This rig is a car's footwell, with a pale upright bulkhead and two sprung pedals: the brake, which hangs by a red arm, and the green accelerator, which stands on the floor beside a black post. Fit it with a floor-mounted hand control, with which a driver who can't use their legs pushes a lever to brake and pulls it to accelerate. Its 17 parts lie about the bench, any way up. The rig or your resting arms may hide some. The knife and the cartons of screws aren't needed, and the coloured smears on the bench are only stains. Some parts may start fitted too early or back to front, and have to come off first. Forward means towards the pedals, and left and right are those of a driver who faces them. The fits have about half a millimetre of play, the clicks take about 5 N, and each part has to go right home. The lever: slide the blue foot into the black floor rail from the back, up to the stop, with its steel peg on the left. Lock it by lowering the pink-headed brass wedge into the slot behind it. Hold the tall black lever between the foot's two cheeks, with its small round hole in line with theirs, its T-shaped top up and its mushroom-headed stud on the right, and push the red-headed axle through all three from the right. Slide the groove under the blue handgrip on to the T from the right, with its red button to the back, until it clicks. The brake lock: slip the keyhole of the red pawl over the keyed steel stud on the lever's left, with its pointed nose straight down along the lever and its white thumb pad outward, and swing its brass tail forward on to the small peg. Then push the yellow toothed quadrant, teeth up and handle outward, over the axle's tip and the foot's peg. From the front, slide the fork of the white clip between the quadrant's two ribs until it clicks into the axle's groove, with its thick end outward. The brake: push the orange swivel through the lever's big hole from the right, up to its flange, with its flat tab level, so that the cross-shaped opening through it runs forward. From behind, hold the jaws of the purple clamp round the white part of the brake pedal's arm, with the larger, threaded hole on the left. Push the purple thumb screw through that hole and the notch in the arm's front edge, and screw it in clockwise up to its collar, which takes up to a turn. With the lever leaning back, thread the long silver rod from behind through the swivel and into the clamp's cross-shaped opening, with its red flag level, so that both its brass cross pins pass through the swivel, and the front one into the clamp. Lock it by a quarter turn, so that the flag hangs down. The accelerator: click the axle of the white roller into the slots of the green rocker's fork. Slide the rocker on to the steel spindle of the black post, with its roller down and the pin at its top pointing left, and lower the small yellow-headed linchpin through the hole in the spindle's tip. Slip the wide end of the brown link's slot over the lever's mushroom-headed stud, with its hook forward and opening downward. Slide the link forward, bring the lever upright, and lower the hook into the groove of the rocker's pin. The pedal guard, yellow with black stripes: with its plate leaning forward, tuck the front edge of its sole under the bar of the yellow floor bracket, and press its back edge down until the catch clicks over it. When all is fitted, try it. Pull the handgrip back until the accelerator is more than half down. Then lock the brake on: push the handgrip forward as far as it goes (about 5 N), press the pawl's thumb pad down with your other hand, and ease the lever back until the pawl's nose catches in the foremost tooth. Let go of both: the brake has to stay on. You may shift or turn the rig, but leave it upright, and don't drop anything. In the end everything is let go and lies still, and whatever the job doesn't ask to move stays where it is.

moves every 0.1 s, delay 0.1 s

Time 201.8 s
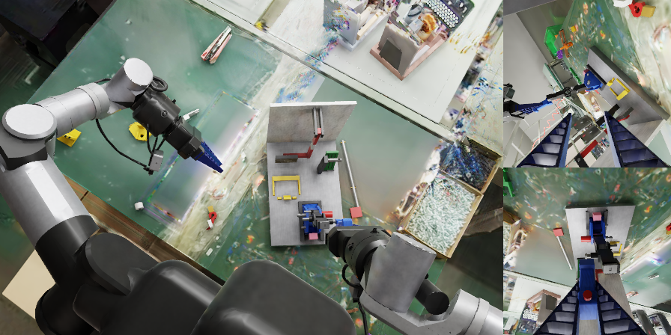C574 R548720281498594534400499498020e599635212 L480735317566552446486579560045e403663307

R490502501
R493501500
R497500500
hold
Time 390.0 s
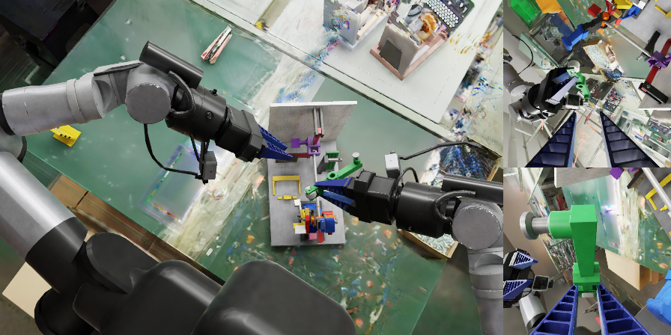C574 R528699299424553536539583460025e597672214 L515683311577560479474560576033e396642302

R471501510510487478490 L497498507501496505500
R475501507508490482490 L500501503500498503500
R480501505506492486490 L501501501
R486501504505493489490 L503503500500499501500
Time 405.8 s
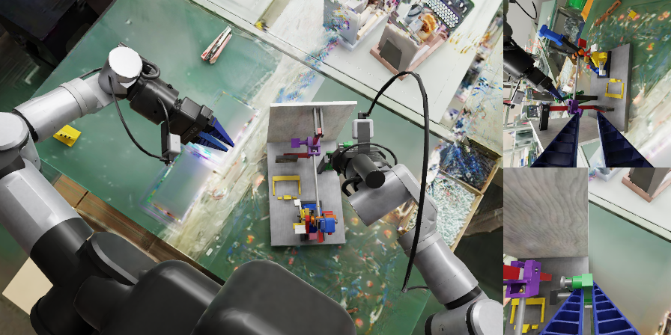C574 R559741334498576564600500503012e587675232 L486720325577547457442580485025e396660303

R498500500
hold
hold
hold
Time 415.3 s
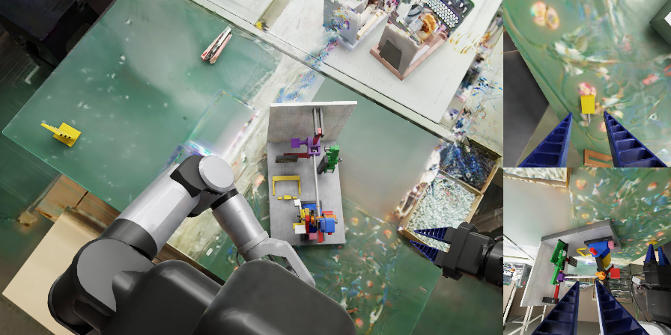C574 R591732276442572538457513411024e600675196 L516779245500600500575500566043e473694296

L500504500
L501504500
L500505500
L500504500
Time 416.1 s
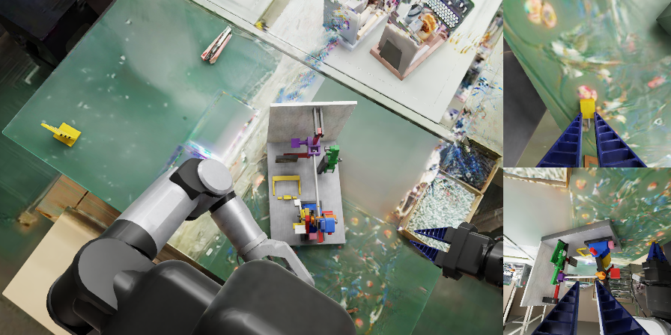C574 R591732276442572538457513411024e600675196 L516781245500600500575500566017e473696295

L499500501500500500484
L499501501500500500484
L500501501
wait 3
R493497503504496499500 L499488501
R487494507507491498500 L499476501500501500490
R477490512512485497500 L499471506501504498490
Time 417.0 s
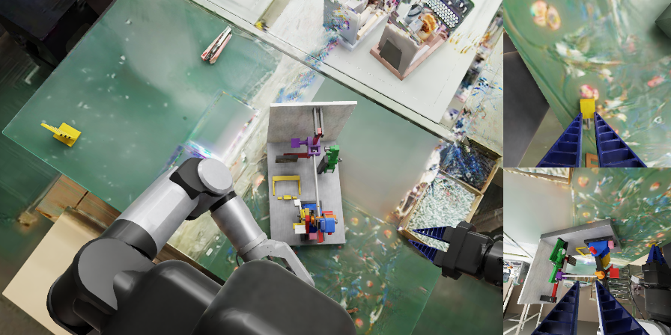C574 R588731278440571538463518409024e599676197 L515777244499600500575501566017e473694297

R471487515516481496500 L497472511502506498490
R467486516517479496500 L491470525505514497490
R466485516518478495500 L488467537507521495490e481475527
R466484517518478495500 L486466542509525494490e475471529
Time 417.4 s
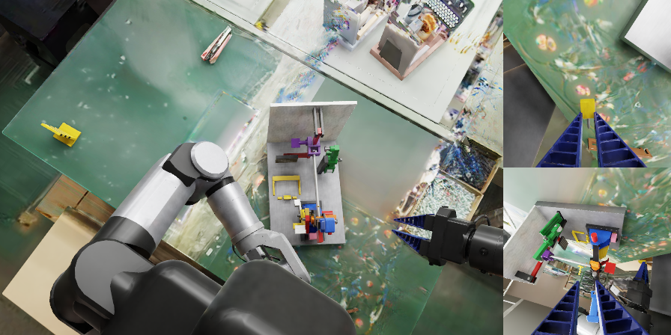C574 R575726284434566536494542410024e598678203 L512765254504600505587493549017e469685305

R467484517518479495500 L488467540509526493490
R466485517518479495500 L490468541509527493490
R466485516517478496500 L491469539509527494490
R466485516517478495500 L493471537509527494490
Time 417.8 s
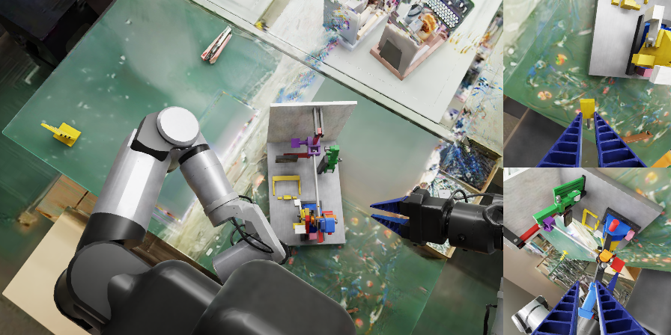C574 R561720291428562530525564427024e595678212 L508752271518597513598481509017e456671315

R468486516517479495500 L495472535509527493490e456469512
R467486516518478495500 L496474534509526493490e453473507
R467486517518478495500 L497475531509526494490
R468486515516480496500 L500476530509526494490
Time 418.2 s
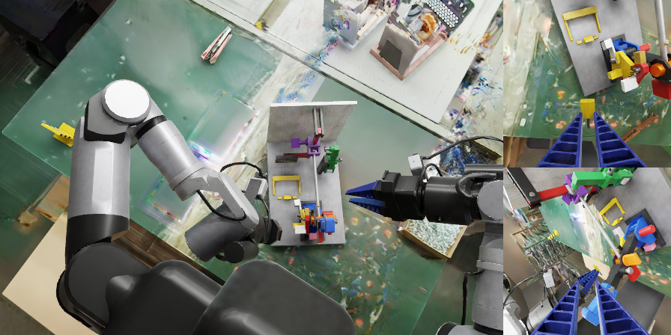C574 R548714299424561523550576459024e591677224 L507741285533593515590473466017e438658319

R470486515515481496500 L502477529509526494490
R475492512512485496500 L503479527509525494490
R478496510510488497500 L505480526509526493490e464482489
R482502506506493499500 L508482525509525494490e470487489
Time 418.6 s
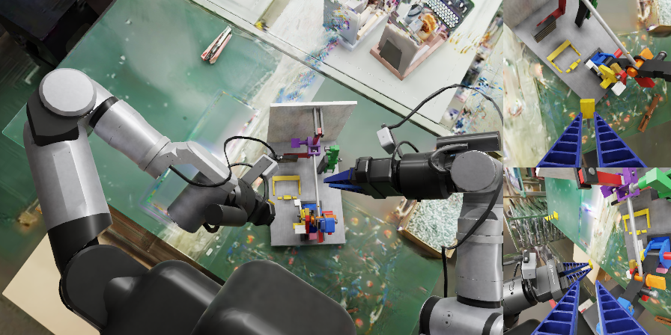C574 R537710304423562517561578487024e586675233 L509733296548587510565473429017e423647317

R483505505503496499500e497497505 L509483524509524494490
R487507503e499497503 L512484522509525493490
R490507502 L513485522509525494490
R495504501 L512489517507520495490
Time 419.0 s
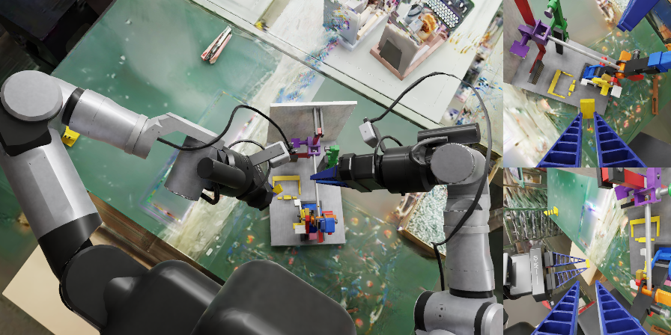C574 R531712306423562516562578491024e584674235 L513726303557582499529479407017e415642314

R498502500 L512491515506517495490
L509494510505513497490
L508495508504509498490
L507497503502507498490
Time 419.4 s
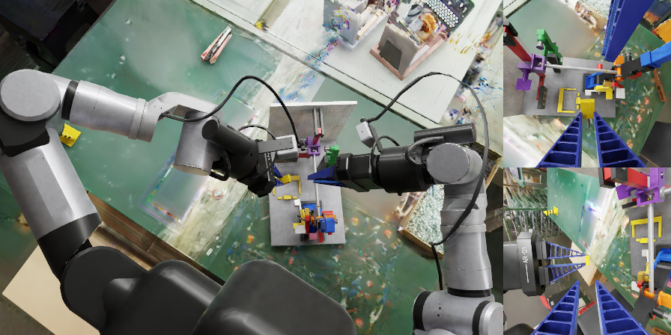C574 R531713306423562516562578491024e584675236 L517724307560579493508485402017e415641314

L506497503502505498490e501506502
L504498501501503499490
hold
hold
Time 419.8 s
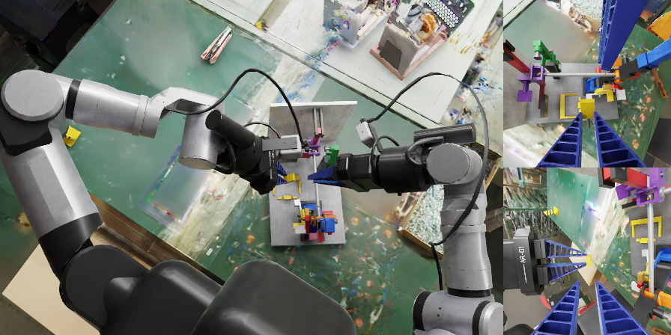C574 R531713306423562516562578491024e584675235 L519723308562578491503486401017e416642314

hold
hold
R493506500
R488512501
R489510500
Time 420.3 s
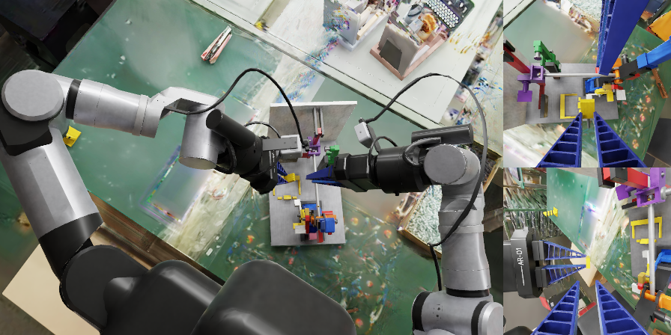C574 R528715306424562516562578491024e583676235 L519723308562578491503486401017e416642314

R492507500
R492507501
R492507500
R495504500
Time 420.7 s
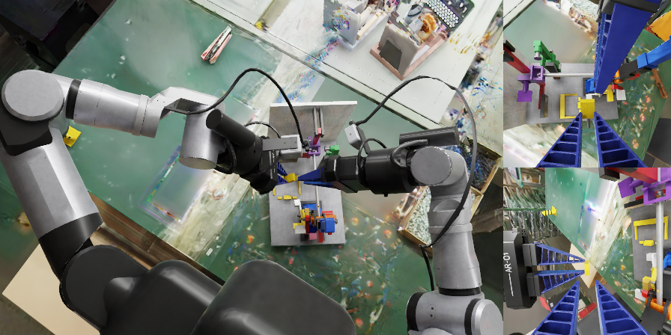C574 R525718306423562516562578491024e582678236 L519723308562578491503486401017e416642314

R496503500
R495503501
R494504501
R496502501
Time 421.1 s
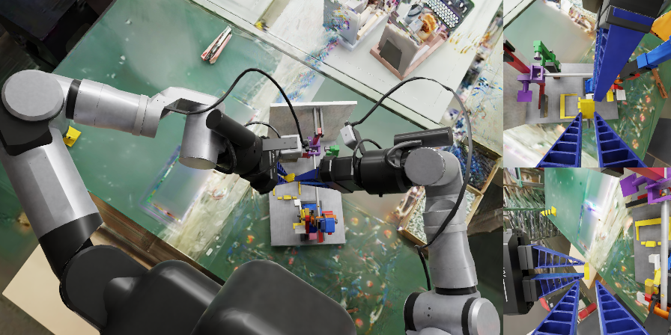C574 R523720307423562516562578491024e581679236 L519723308562578491503486401017e416642314

R496502500
R496503501
R497503500500499501476
R499501500500500501476
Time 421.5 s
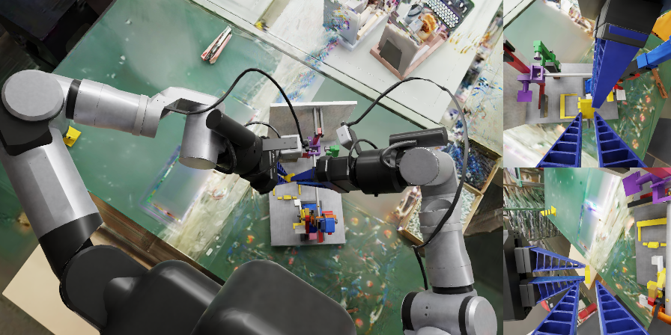C574 R522721307423562515562578492011e580679236 L519723308562578491503486401017e416642314

R500500500500500501489
R500499500500500500495
R500499500500500500495
R500500500500500500495
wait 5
L500500500
L500500499500500500514
L500500500500500500513
